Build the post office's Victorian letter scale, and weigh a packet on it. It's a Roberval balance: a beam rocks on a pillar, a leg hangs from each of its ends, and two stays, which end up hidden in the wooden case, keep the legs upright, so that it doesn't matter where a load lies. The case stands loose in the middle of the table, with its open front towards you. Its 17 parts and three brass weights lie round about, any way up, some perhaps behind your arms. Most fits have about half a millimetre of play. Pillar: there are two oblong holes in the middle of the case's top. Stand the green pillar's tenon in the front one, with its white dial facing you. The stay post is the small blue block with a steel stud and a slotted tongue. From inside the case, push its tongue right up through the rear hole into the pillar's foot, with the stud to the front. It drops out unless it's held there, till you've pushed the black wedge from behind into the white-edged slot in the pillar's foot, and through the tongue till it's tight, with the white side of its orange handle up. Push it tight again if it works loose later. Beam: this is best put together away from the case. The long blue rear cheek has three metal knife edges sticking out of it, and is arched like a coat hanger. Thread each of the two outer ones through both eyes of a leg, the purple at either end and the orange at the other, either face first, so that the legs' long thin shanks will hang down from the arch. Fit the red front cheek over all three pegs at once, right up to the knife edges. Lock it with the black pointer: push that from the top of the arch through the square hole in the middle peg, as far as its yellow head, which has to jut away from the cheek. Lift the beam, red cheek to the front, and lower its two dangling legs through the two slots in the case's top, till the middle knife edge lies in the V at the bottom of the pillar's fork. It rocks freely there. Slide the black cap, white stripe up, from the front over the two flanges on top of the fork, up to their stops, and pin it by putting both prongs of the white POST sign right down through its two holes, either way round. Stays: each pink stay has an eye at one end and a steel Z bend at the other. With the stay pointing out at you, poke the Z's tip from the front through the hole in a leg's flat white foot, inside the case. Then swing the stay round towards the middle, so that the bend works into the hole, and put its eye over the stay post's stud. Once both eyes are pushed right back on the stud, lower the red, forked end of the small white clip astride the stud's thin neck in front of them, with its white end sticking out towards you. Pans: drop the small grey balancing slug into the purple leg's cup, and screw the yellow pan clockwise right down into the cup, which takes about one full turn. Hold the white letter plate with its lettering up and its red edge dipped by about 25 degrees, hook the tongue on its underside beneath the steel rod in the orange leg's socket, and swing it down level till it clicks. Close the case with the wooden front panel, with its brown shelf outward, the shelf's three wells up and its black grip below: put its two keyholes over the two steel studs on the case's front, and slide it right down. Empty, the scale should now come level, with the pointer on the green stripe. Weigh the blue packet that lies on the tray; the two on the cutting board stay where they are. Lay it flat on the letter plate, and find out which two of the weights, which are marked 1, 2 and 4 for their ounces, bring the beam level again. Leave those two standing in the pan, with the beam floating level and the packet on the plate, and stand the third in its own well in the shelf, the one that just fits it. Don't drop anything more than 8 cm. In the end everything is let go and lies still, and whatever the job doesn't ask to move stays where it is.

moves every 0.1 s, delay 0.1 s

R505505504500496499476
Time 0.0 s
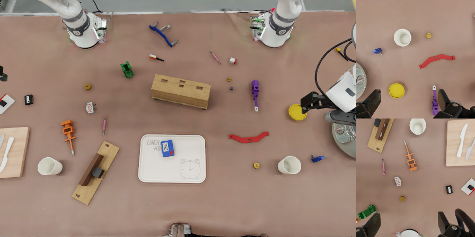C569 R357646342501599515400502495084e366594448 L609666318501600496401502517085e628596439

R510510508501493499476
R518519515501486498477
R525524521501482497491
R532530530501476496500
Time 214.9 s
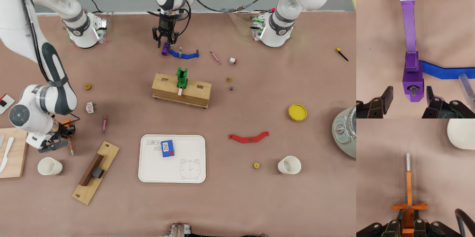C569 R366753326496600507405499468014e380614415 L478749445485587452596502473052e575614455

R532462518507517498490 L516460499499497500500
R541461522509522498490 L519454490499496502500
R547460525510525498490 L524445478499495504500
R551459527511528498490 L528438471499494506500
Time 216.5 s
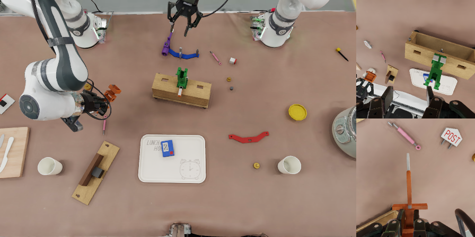C569 R423712354529586543430488571014e384602432 L499679409467574441593536493052e629591472

R561457532512532494490 L528434461500494514500
R560457533512532494490 L527435460500494514500
R559457532512532494490 L526439461500494514500
R559457531511533494490 L525443463501494513500
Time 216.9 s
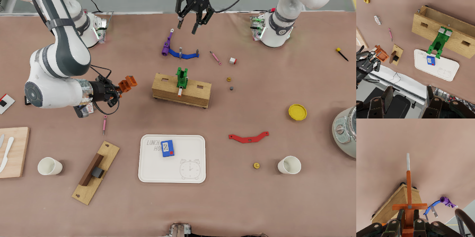C569 R441701362543579543455477586014e382599438 L507659396462568437588548498052e639592476

R558458531511533494490 L521450467501495512500
R558458531511533495490 L518456469501495511500
R556458531511533495490 L507472472501497508500
R556457530512534495490 L498485474501498506500
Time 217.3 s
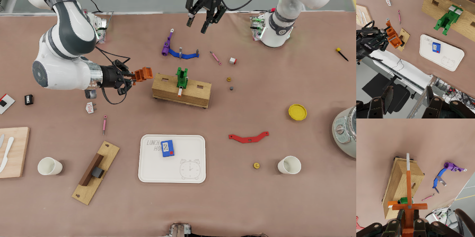C569 R459691370556574537484466592014e379595448 L514645385458562434582558503052e645593479

R555457530512534495490 L491496479502499504500
R553457530512534495490 L487502481
R549459528511532495490 L487502485
R545461527511530495490 L487500488
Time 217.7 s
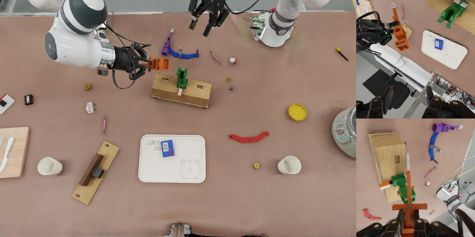C569 R477680378567569527513454588014e375592457 L515645381457561433580560504052e645593479

R538465523510527495490 L488496490
R533469519509525495490 L489494491
R526473514507522496490 L490493492
R522477511506519496490 L490493492
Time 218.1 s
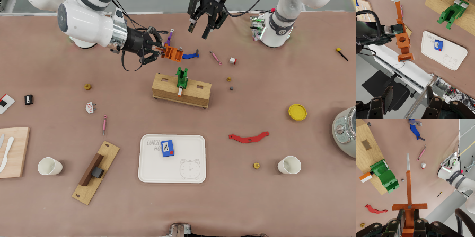C569 R490671385574566516533445577014e372591464 L514646380457561434580560504052e644592478

R516480508505515496490 L490493492
R511483506503512496490 L490494492
R505487502502509496490 L491494492
R500490500501507496490 L491494492
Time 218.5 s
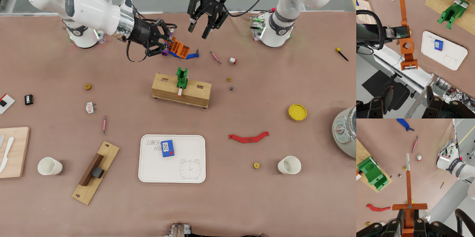C569 R496667388575565510542441569014e371591467 L514646380457561434580560504052e644592478

R498492500500505496490 L491494492
R497492500499504496490 L491494492
R497492500499504496490 L491494492
R497491500499504496490 L491495493
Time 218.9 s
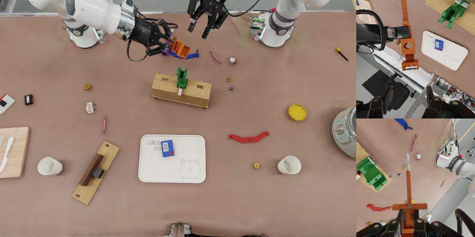C569 R496667388576565509543440568014e371591467 L514645379457561434579561504052e643592477

R498491500499504496490 L492498495
R498491500499504496490 L494500498
R498491500499504496490 L496501501
R498491500499504497490 L499500503
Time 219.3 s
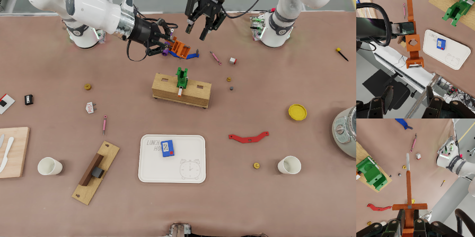C569 R496667388576565509543440568014e371591467 L512644377457561434579561505052e642592476

R498492500499503497490 L500500504
R497493501499502497490 L501499504
R498494501500502497490 L501500503
R498495501500502497490 L501500503
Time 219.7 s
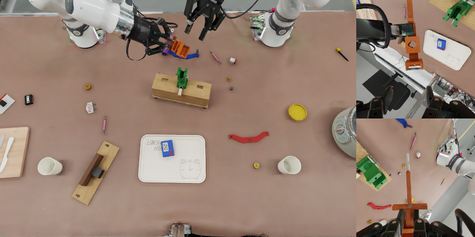C569 R496666388576564508543440567014e371591468 L511644377457561434579561504052e641592476

R498495500499502498490 L502500503
R498495500499502498490 L501500503
R498495500499502498490 L501500503
R498495500 L501500503
R498495500 L501500503
R498495500 L501500503
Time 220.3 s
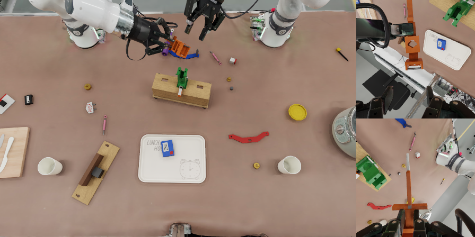C569 R496666388577564508543440567014e370590468 L512644377457561434579561504052e641592476

R498495501 L501500503
R498497501 L502500503
R499498500 L502500502
L503500502
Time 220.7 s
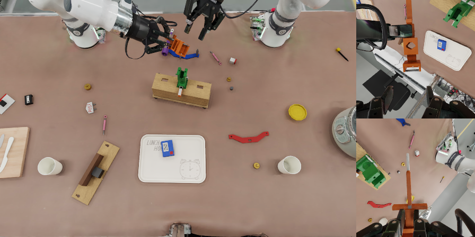C569 R496665389577563506544439566014e369590469 L511644377456561434579561505052e641592475

L503500501
L503500501
L503500501
L503500502
L502500502
L502500502
L503500502
L503500501
L498506503
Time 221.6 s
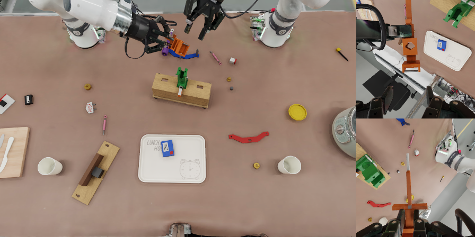C569 R496664389578563506544439566014e369590469 L511644377456561434579561505052e641592475

L493511505500499501500
L487517507
L484521508500499501500
L487519505
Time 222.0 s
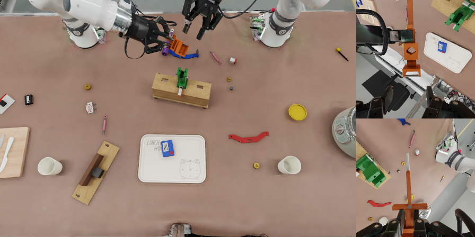C569 R496664388578563506544439567014e369590469 L509646379456561434578563506052e640591475

L490516498
L493512492
L494509490
L494507490498500501500
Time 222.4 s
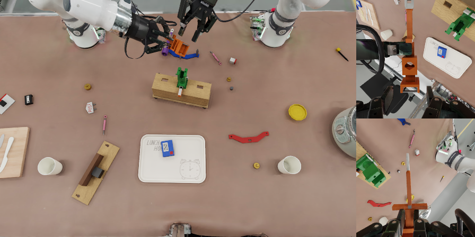C569 R496664388578563506544439567014e369590469 L506651381456562435577563507052e637591474

L493506490
L493505490
L493505489
L494504490
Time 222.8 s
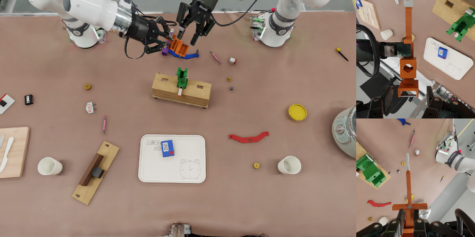C569 R496664388578563506544439567014e369590469 L505654379455562435577564508052e635591472

L495502492
L496501493
L497499495
L498499495
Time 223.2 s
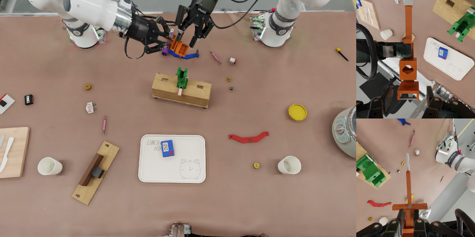C569 R496665388578563506544439567014e369590469 L504655378455562435577564508052e633591471

L498499496
L498499496
L498499496
L499499495
L499499495
L499500496
L498500497
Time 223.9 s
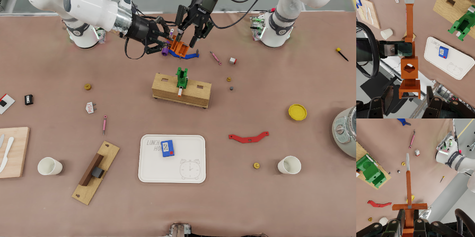C569 R496665388578563506544439567014e369590469 L504654378455561435577564507052e633591471

L498500497
L498500497
L499500497
L499500497
L499500497
L499500498
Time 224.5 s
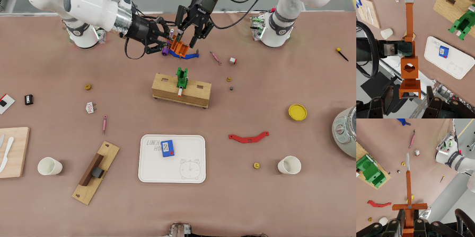C569 R496665388578563506543439567014e369590469 L504654377455561435577564507052e633591471

L499500498
hold
hold
hold
